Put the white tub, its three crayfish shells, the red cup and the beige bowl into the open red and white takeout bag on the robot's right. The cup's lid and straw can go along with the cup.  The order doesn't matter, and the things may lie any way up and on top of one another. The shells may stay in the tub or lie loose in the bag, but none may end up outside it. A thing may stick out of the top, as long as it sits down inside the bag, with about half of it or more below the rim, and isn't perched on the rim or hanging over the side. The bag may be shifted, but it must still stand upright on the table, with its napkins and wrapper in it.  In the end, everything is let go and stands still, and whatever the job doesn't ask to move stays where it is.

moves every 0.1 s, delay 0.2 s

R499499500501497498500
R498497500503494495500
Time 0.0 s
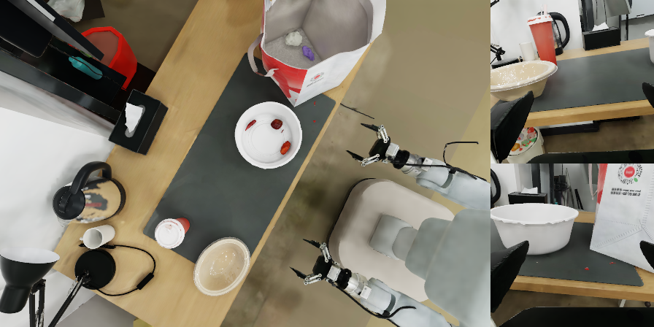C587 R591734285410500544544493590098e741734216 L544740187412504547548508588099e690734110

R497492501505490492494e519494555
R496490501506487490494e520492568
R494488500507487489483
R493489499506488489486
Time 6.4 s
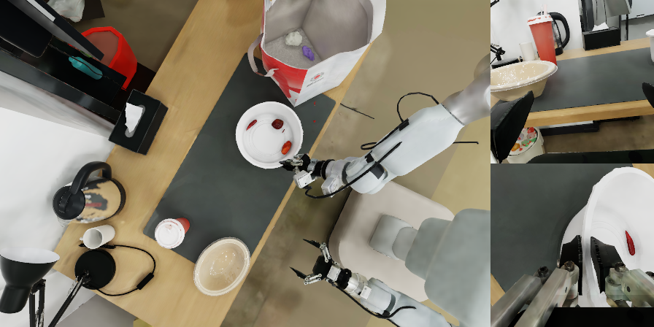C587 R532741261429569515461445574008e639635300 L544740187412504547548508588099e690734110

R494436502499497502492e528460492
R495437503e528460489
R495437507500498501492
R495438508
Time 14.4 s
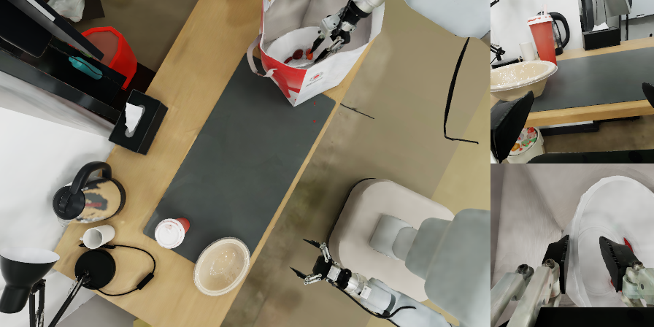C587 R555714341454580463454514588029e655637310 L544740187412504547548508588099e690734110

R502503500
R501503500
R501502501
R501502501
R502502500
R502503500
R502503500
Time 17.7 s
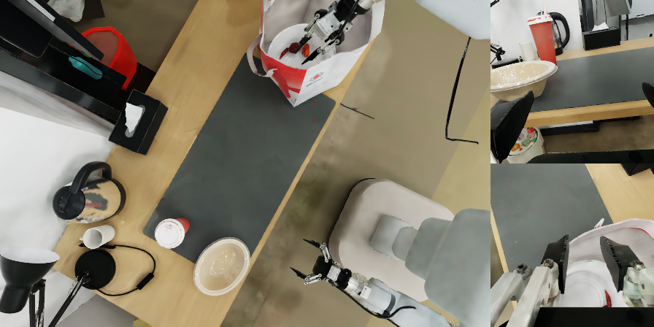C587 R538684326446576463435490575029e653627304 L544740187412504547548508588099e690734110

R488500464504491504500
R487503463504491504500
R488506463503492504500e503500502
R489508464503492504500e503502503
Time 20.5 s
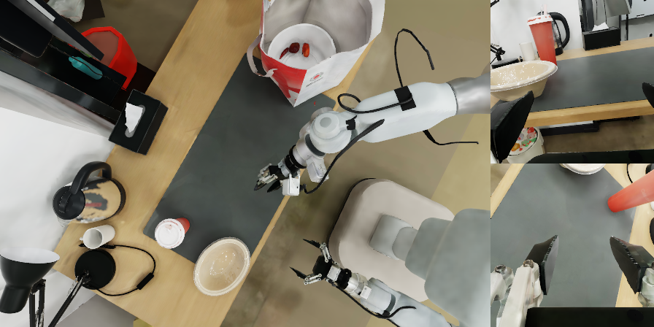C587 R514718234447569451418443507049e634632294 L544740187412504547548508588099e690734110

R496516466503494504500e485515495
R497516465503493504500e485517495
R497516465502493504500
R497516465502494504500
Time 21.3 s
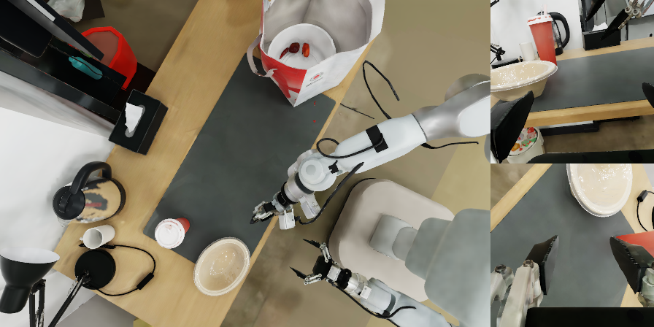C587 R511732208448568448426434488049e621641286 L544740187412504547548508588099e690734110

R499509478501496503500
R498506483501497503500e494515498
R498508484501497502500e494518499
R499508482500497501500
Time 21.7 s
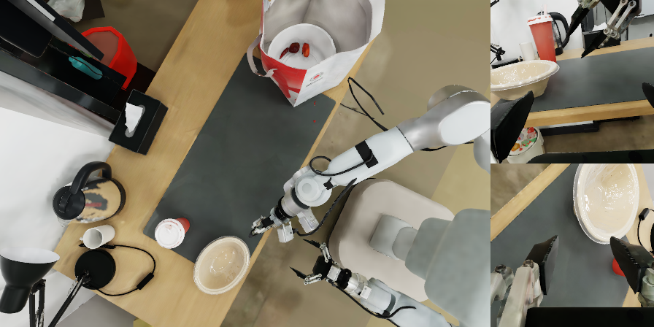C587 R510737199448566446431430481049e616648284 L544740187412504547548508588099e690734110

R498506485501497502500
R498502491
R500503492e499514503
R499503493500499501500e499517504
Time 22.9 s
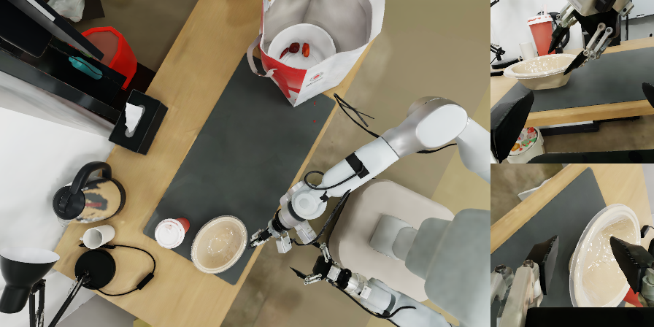C587 R509742189449565445435428476049e613660283 L544740187412504547548508588099e690734110

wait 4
R493506506500507500500
R486512512500514500500
R494510505499509499500
R495510500499507499500e498518500
R490510503499510499500e498522499
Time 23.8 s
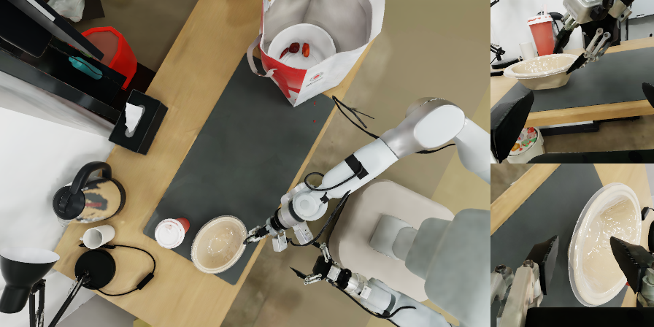C587 R505745193442565452433428483049e613663283 L544740187412504547548508588099e690734110

R491513504499510499500
R494506502500505500500
R496505498500504499500
R494506498500505499500e497515496
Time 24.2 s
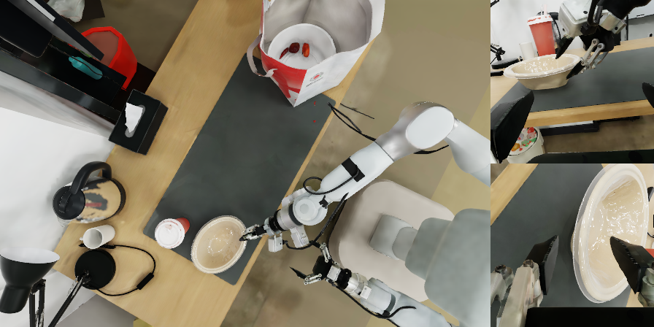C587 R502748194437565458431428491049e612668282 L544740187412504547548508588099e690734110

R495506495499505499500e498518496
R496507497499505500500
R495505497500505500500
R496506497500505500500
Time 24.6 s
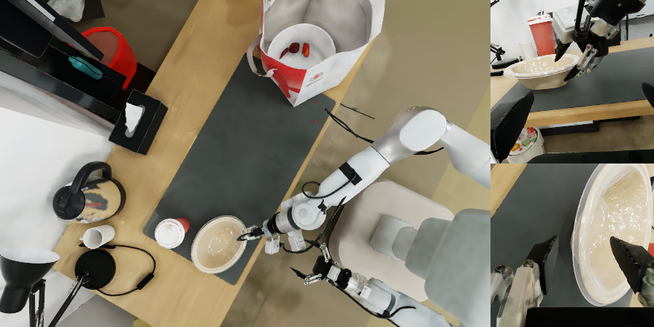C587 R499750194434565463431428497049e611673281 L544740187412504547548508588099e690734110

R496504497499503500500
R499504498499501499460
R500502499499501499460e500506500
R501501498499500499461e500506500
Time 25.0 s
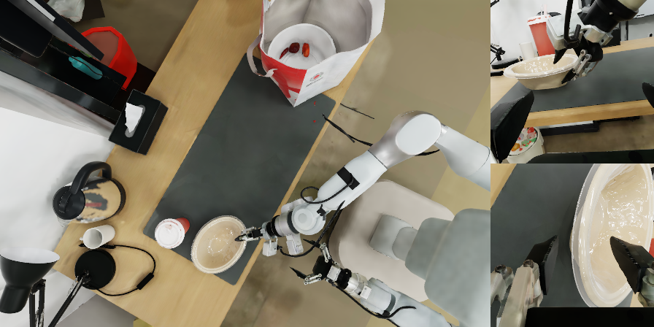C587 R497751194432565467431428500039e610675279 L544740187412504547548508588099e690734110

R501502499500500499480
R501501501500500500491
R501502501500500500491
R501502500500500500491
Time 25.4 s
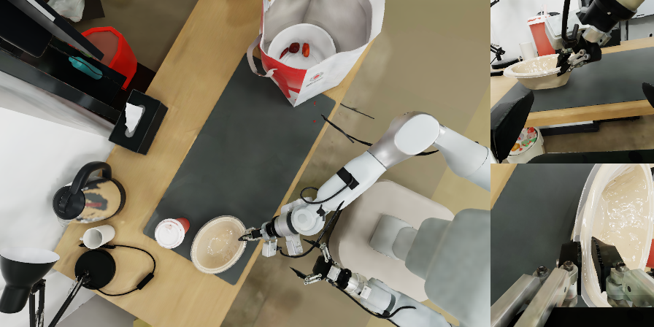C587 R498751193432565466431428500009e610676279 L544740187412504547548508588099e690734110

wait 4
R503489506500501499491
R506477511500502499491
R510461521500503499491
R515454526499504498491
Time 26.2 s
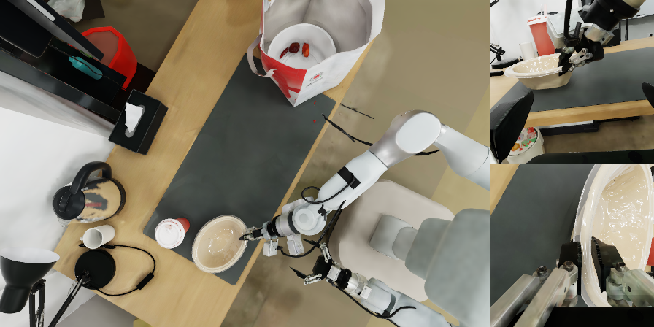C587 R499748195432566468430428501009e612673282 L544740187412504547548508588099e690734110

R517452532499504498491e522477529
R518455533499504498491e524478528
R516458536499505499491
R516458537499505498491
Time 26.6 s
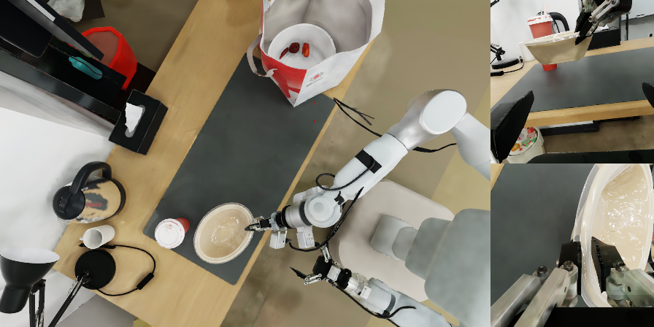C587 R505731209432568472428431506009e620664292 L544740187412504547548508588099e690734110

R517460539499505498491
R516460540499505498491
R517462540499506497491
R515461541499506497491
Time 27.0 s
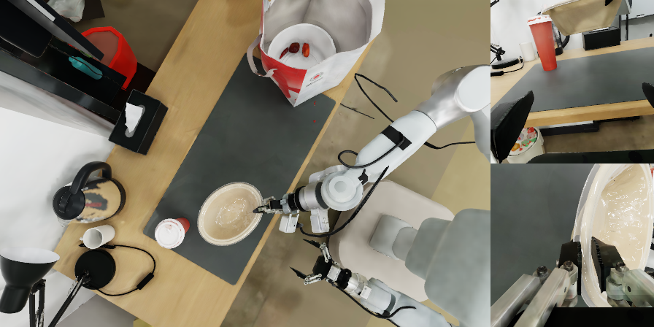C587 R512715226432570477427433512009e631655301 L544740187412504547548508588099e690734110

R516461541499506497491e530472512
R516461543499506497491e531472510
R516461542499506497491
R515463543498507497491
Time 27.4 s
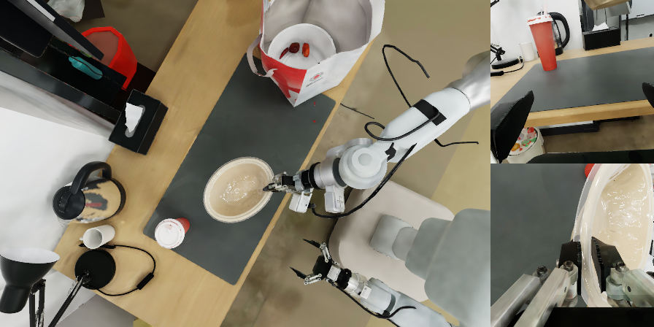C587 R518700243434573482425437519009e643646307 L544740187412504547548508588099e690734110

R515462543498507498491
R516461543499507497491
R516461542499507497491e525477500
R515461541498508498491
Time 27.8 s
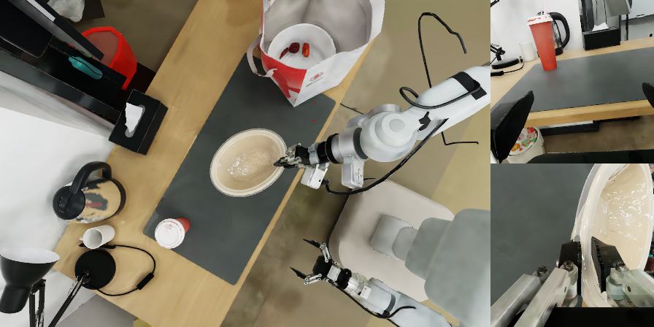C587 R525686261436576487424441527009e653638309 L544740187412504547548508588099e690734110

R512470533498506498491
R508478523499504498491
R504489511
R501494504
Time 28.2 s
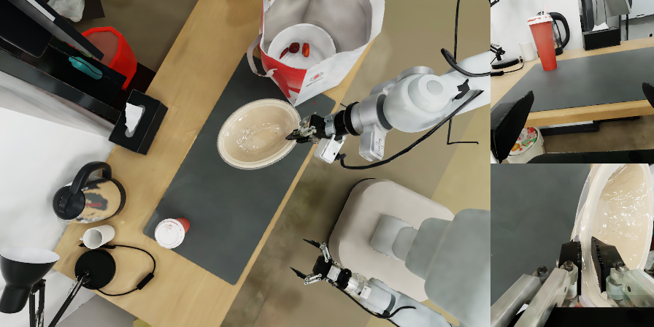C587 R530675274438578491424444534009e660632309 L544740187412504547548508588099e690734110

hold
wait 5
R504497510499501500491
R508495520499502499491
R511492530498504499491
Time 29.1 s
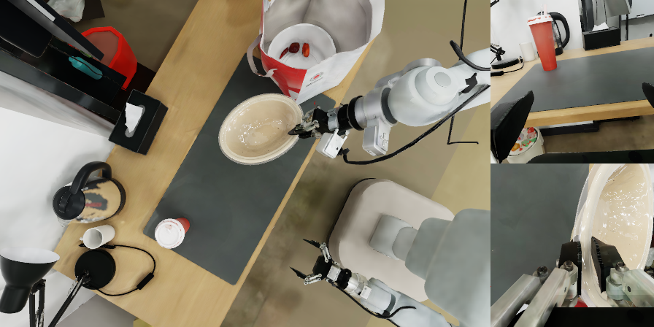C587 R531673275438578491424444534009e662631310 L544740187412504547548508588099e690734110

R512492531499504499491
R512492533499504499491
R512492532499504498491
R513491533499504498491e513495500
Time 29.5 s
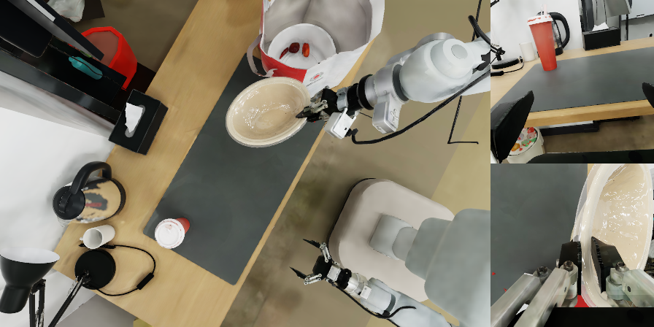C587 R536670287440579492425447539009e667631311 L544740187412504547548508588099e690734110

R512491532499504499491
R513492531498504499491
R514494531498504499491
R513493532499504499491
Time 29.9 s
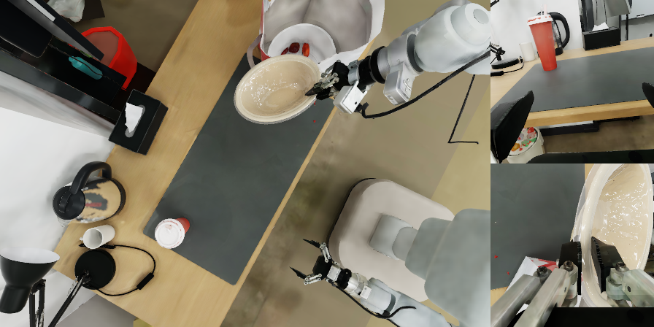C587 R542667300441581494426450544009e672631312 L544740187412504547548508588099e690734110

R513494532499504498491
R513494532499504498491
R514495534498505498491
R514496533498505498491
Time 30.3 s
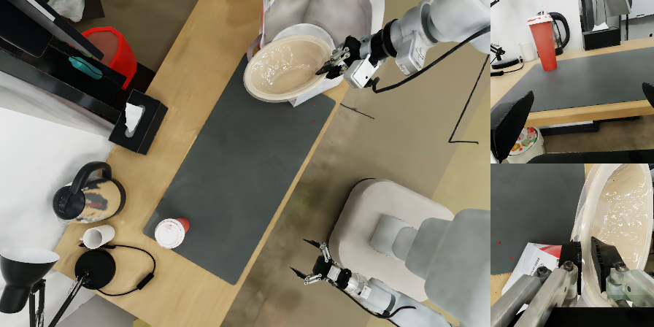C587 R548665312443582495427452549009e676631312 L544740187412504547548508588099e690734110

R514498533499504498491e507494498
R514501532499504498491e506494497
R515503531498504497491
R515508528497504496491
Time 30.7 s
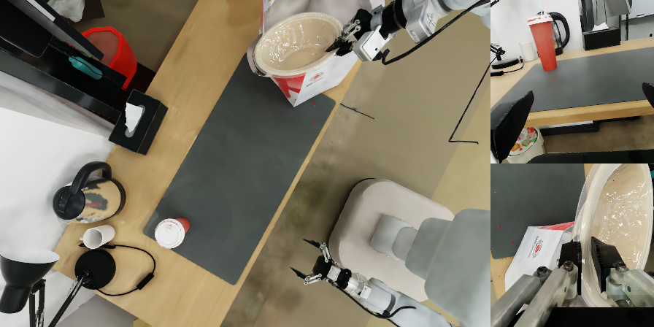C587 R554665326446584497428456554009e678630312 L544740187412504547548508588099e690734110

R514512529497504496491
R513521527497503495491
R512525525497503494491
R510528521496503493491e491499499
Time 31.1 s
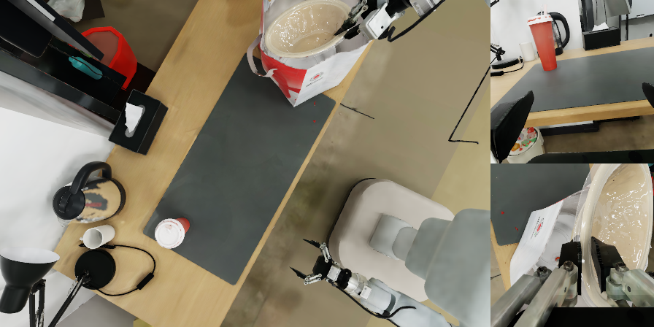C587 R559669337451587496428462558009e677630312 L544740187412504547548508588099e690734110

R507530517496503494491e489498498
R505532512496502494491
R504533511496501494491
R502534507496501493491
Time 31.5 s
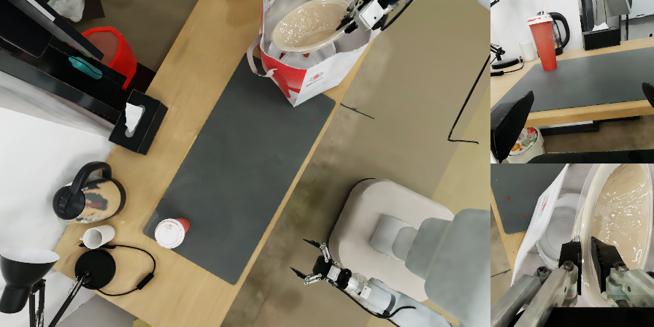C587 R563681344458591493427472563009e674632312 L544740187412504547548508588099e690734110

R500534506496501494491
R500534505496501494491
R500535505496501494491
R499535503497501494491
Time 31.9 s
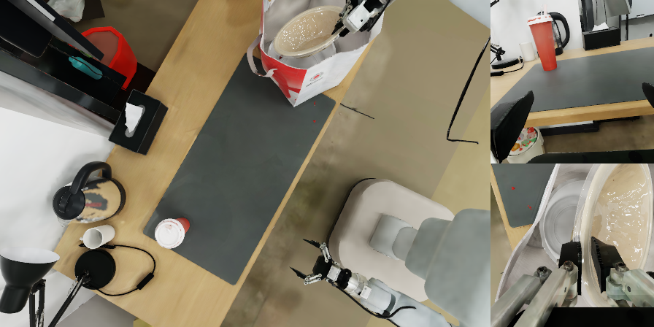C587 R565695347467594489426482565009e667635313 L544740187412504547548508588099e690734110

R500535503497501494491e480507497
R500534502496501495491e480507497
R500531503497501495491
R499522502498501497491
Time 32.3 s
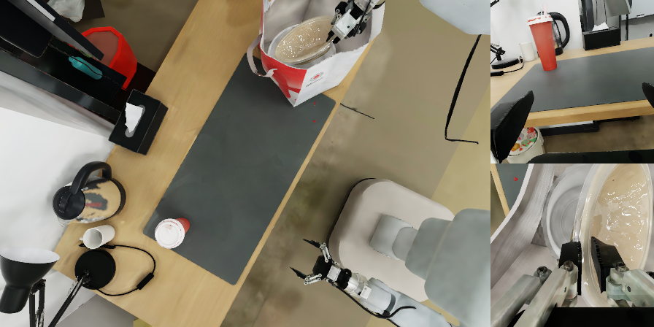C587 R565708349474595484425491566009e661639313 L544740187412504547548508588099e690734110

R498517500498501498491
R498516500498500498491
R498516499
R498512498499500498491
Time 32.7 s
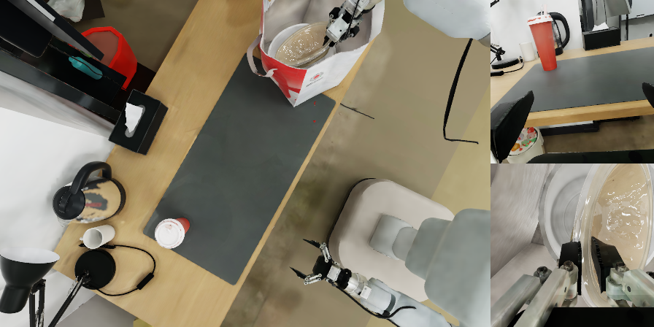C587 R565717350478596483426496567009e656642312 L544740187412504547548508588099e690734110

R498509498e491499496
R498506497e493496496
R499505500500501499491
R498505499
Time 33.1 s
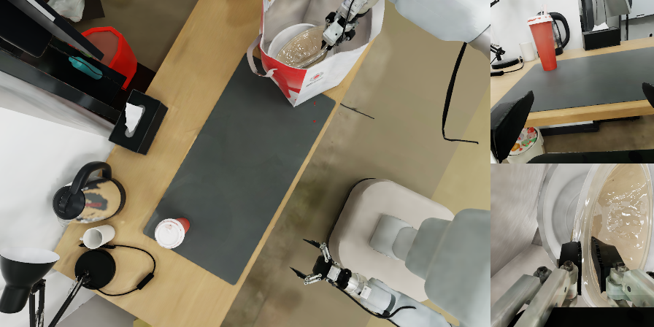C587 R565721350480596482426498567009e653644311 L544740187412504547548508588099e690734110

R498508498498500499491
R499509499
R498506499
R496502498500500500521
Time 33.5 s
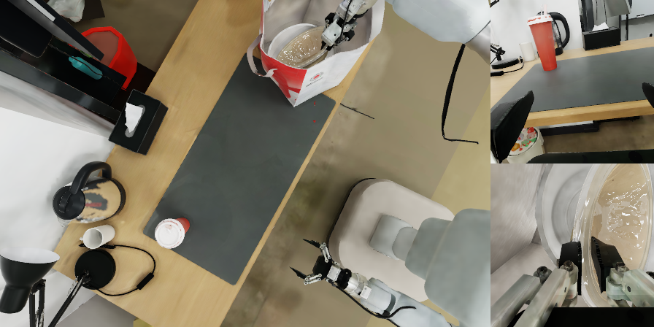C587 R566723350482596481426500567009e651644311 L544740187412504547548508588099e690734110

R496501497500500500521e496497497
R497501497499500500518
R499500499500500500506
R498500499
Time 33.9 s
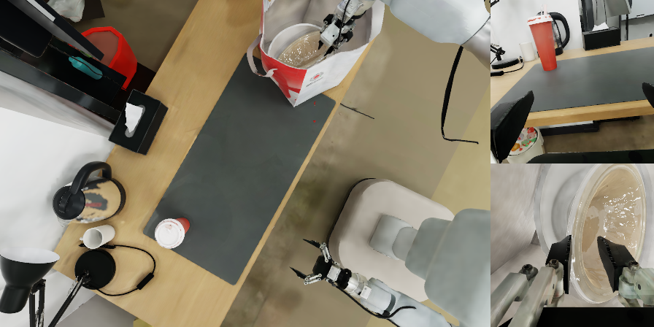C587 R565724350482596481426500567028e650644310 L544740187412504547548508588099e690734110

R498500498
hold
hold
hold
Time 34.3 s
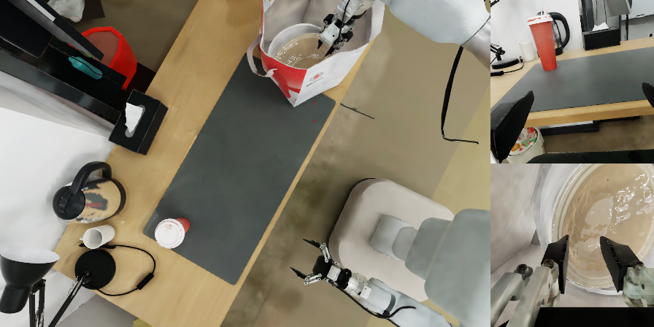C587 R565724350482596481426500567029e650644310 L544740187412504547548508588099e689734109

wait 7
R495491501501500503500 L491498494500502499500
R490481502503501505500 L481497489500504498500
R488471501503502506500 L476493486498504498500e463504464
R487467500502501505500 L477494487498504498500e460501459
R489470501502501504500 L481494490498504498500
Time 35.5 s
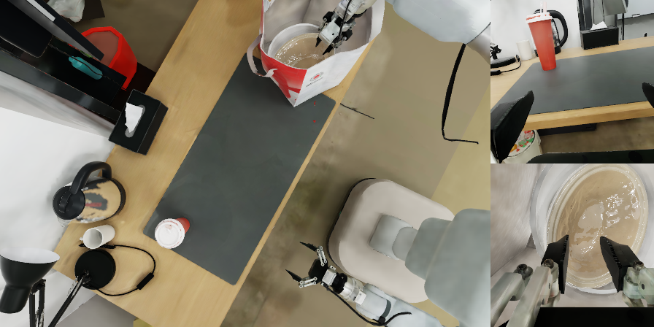C587 R561717350476596484427494568029e651641310 L538739184414507551552506586099e683735105

R488470497502501503500 L480496491499503498500
R487468494502501503500 L479495491499503497500
R486468492502500503500 L479495490498503497500e473502486
R487468491502500503500 L478494491498502498500e472502487
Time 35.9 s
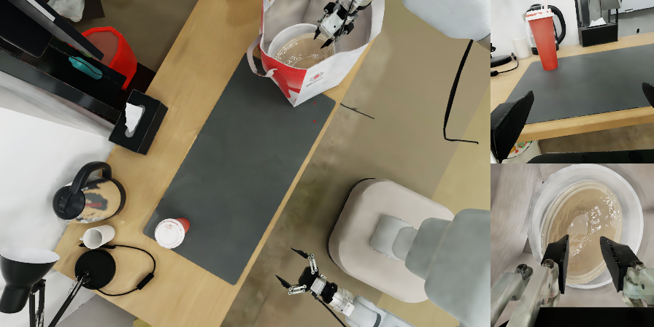C587 R556705349471595487429488569029e652636308 L530738180418512556557505582099e671736095

R488468489502501503500 L477496492498502497500
R488470487502500503500 L478496493498502497500
R488471486502500503500 L476495494498501497500
R488471485502500503500 L475496496498501497500
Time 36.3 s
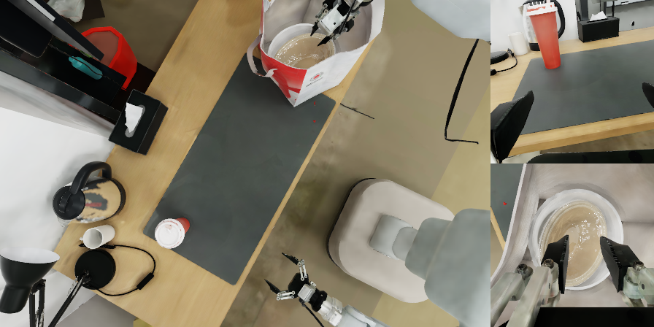C587 R551692344467594489430484569029e651631305 L522735177420517558560505580099e660738091

R489473486e497484489 L477495497498501498500
R492479489501500502500e496486489 L473498499498500497500
R495483493 L468499502498500496500e458500495
R498490497 L466500505499499497500e455498495
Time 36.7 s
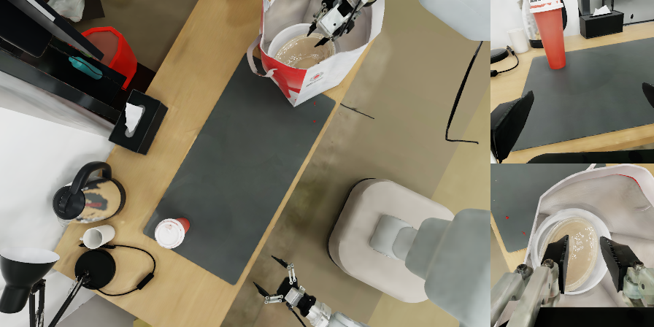C587 R546682338464593491431480569029e651626302 L512734176422522559561504579099e647739090

R499497498 L466503507499499497500
L468507510499498497500
L466505510499497498500
L468507513e463496504
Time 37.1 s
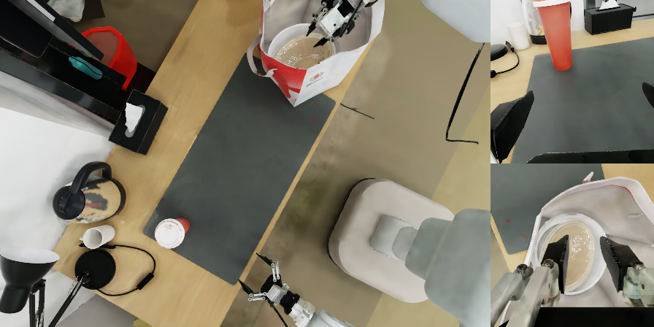C587 R546680338464593491431479569029e650624300 L499735179422526557560503580099e631740090

L468507512500497498500e463493503
Re500494496 L468509511499497498500
Re499494495 L469508514500497499500
L468509513500497499500
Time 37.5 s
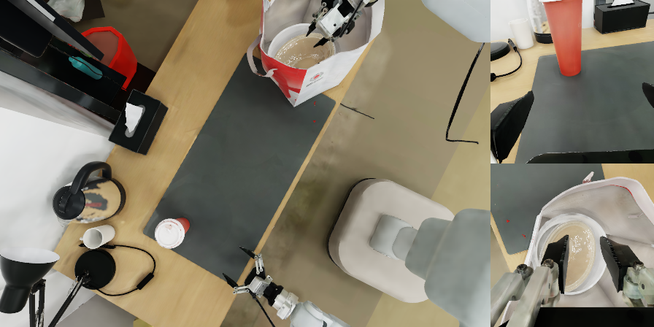C587 R546680337464593490431480570029e650623300 L486737185421528554557502582099e618740094

L470510514500497498500e470496513
L469509513500496498500e469493511
R498499500 L471508513499497499500
L482506508
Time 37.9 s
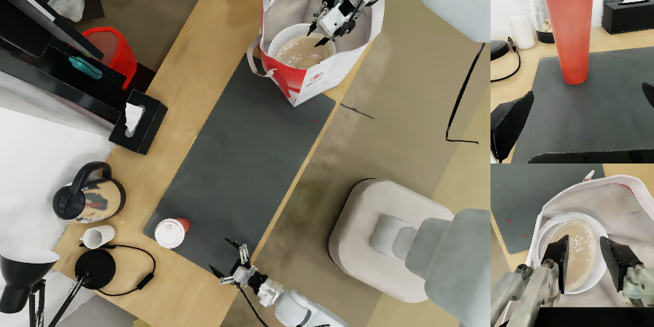C587 R546680338464593491431480570029e650622299 L474740190419530550553501585099e607740101

L484505506500498500500
Re500495496 L483505507
Re499494496 L484506508500498499500e483493505
L487505505e485491501
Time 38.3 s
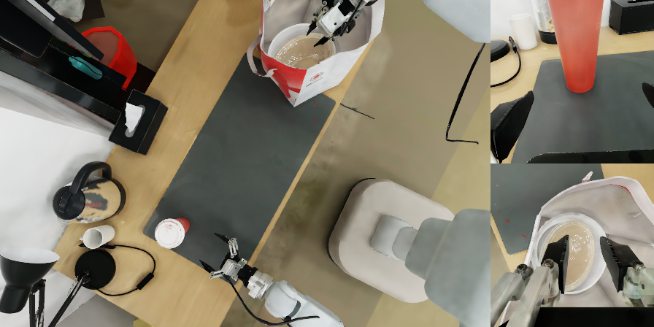C587 R546680337463593491431480569029e650622299 L467742194418530549551501586099e600739105

L492503503
L494503502
L493502503500499500500
L493502504
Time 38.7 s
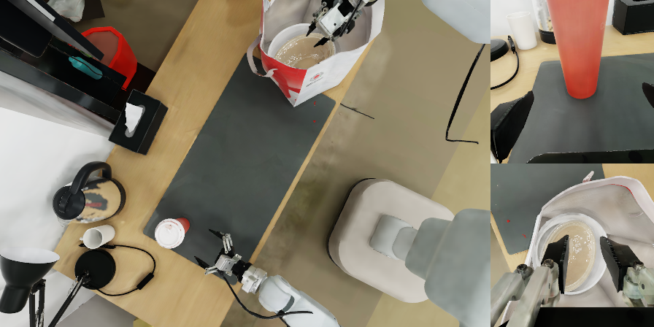C587 R546680338464593491431480569029e649621298 L463743195417531547550501587099e596737107

L494502504500499500500e490492498
L493503502e490491496
Re500495496 L493503502500499500500
Re500495496 L496502501
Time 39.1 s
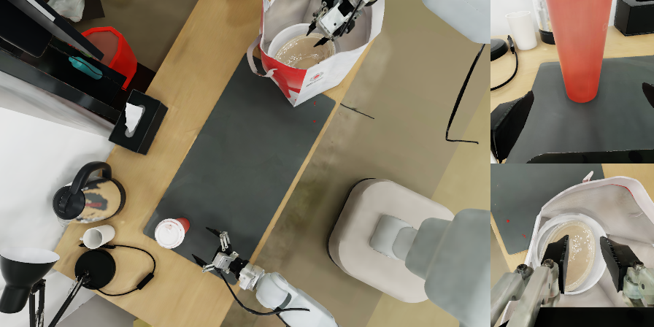C587 R546680338464593491431480569029e649621297 L460743197417530546549500587099e594736107

L498501501
hold
hold
hold
